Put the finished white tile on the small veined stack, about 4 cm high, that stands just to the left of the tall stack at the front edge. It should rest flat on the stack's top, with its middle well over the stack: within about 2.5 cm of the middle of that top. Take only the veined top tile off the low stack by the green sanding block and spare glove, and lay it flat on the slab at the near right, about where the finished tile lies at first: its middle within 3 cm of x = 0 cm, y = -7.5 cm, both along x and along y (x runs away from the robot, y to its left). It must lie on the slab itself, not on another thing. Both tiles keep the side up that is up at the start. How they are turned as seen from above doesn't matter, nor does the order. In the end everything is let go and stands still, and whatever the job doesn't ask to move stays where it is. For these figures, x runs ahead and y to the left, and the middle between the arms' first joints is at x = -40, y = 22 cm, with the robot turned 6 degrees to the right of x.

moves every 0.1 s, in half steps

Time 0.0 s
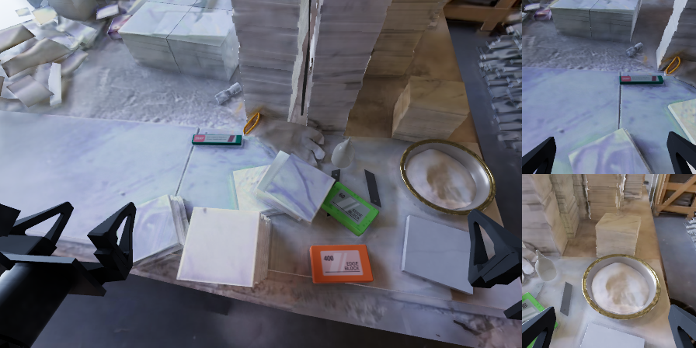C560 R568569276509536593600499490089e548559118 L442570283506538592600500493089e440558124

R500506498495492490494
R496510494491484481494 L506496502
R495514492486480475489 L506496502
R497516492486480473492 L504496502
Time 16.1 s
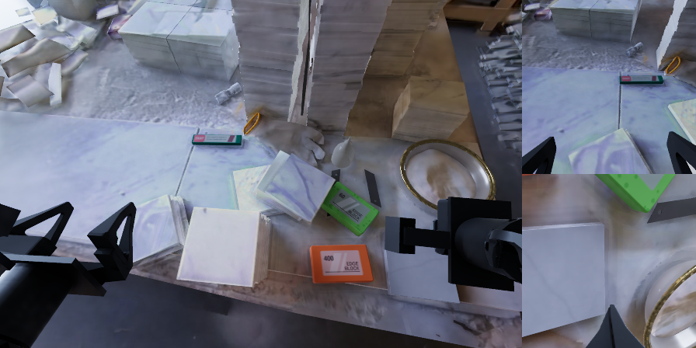C560 R562601279506594533512467593000e593559158 L442570283506538592600500493089e440558124

R500550532492500503500
R498536528
R495530512
R494532500
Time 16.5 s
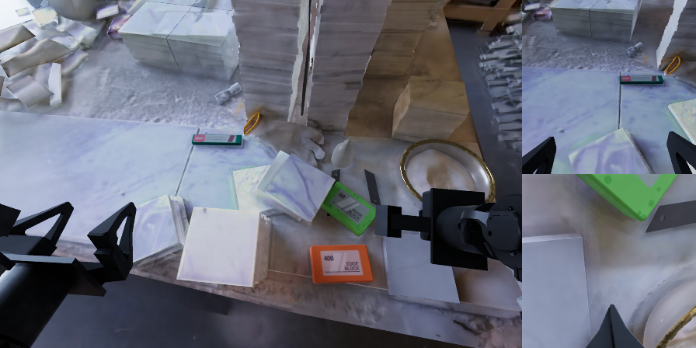C560 R563607284506595532513468594000e590561163 L442570283506538592600500493089e440558124

R493526482
R492518470
R490514465
R491512460
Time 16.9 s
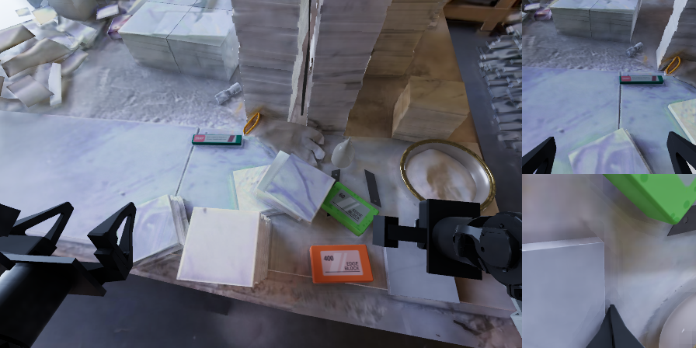C560 R562610282506594533513466593000e590561159 L442570283506538592600500493089e440558124

R489510455
R489510449
R491492462
R495472480
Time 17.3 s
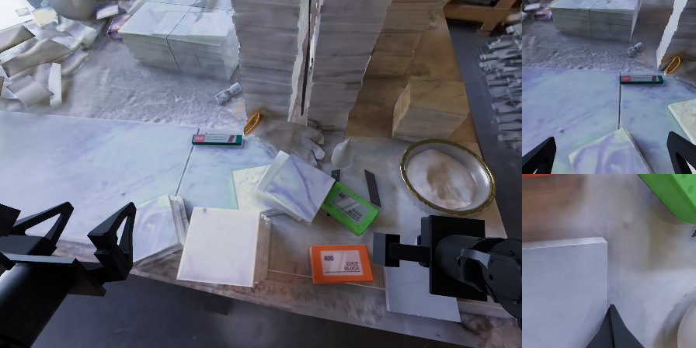C560 R561609275505595532513468594000e591560154 L442570283506538592600500493089e440558124

R495460486504500500514
R495458480514500497506
R492472464524500496507e511486431
R491498460516500497500
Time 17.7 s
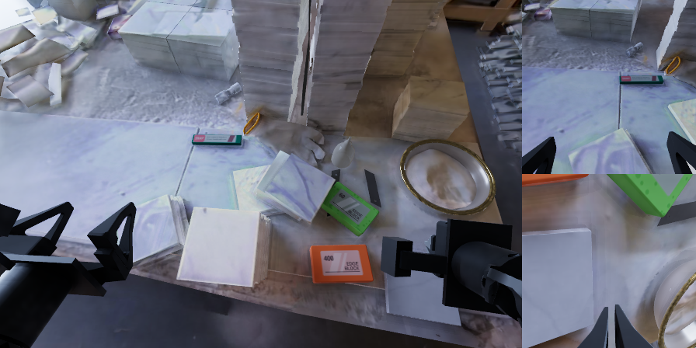C560 R560600273507590544512456589006e593558147 L442570283506538592600500493089e440558124

R488508447518500497500
R488500447530502496508
R488490439538502495507
R481498421536502496510e475464369
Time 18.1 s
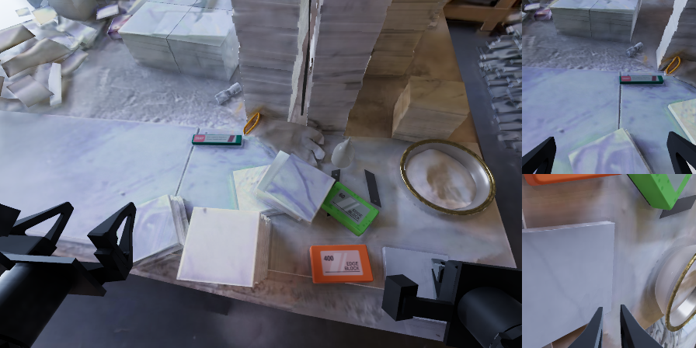C560 R560600267510581558511441580014e592556133 L442570283506538592600500493089e440558124

R479500419538502495507e467460368
R483498421540502495510e461454370
R483498421542502495507e458450377
R485506425542502493507e454452389
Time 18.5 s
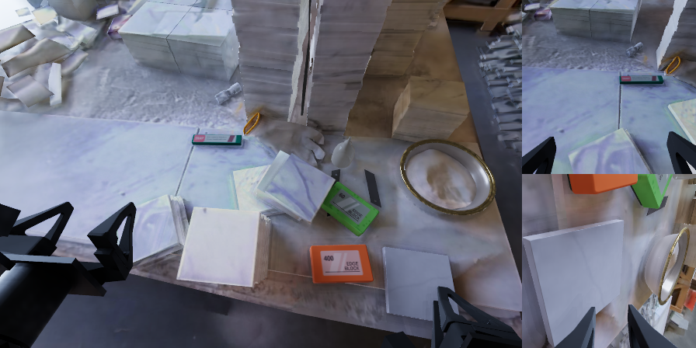C560 R557597256514559579509419559026e586549112 L442570283506538592600500493089e440558124

R483518431542502493505e454458407
R487522451522500499500e470474446
R492536464512500499500
R493524484520500497500
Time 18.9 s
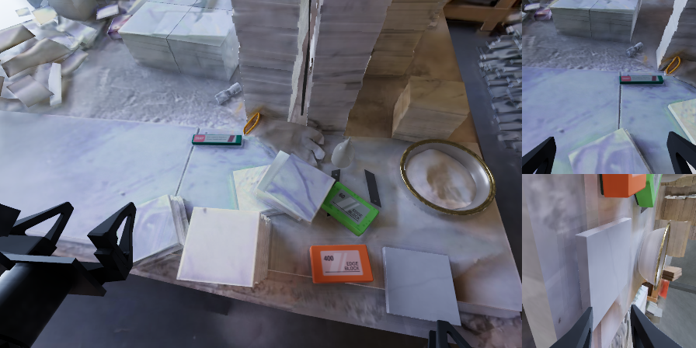C560 R555601247516542589506409542030e580544101 L442570283506538592600500493089e440558124

R495520488520500497500
R493524484510500499500e492498495
R495520486508500499500e500498498
R495516490510498499500
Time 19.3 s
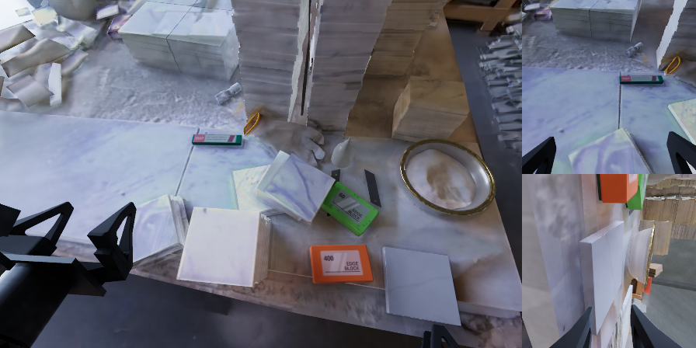C560 R554603246516531594505405531030e578544100 L442570283506538592600500493089e440558124

R499516492510498497500
R497520490510500499500
R495516492510500499500
R494514494e496502502
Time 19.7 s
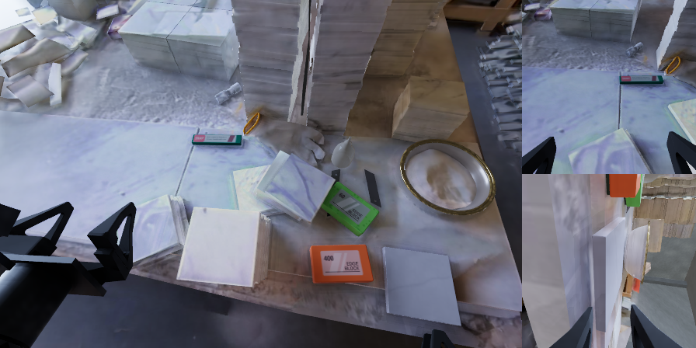C560 R555606245517524596503403524030e576544100 L442570283506538592600500493089e440558124

R496506498e504500504
R496500500
hold
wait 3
R501508514
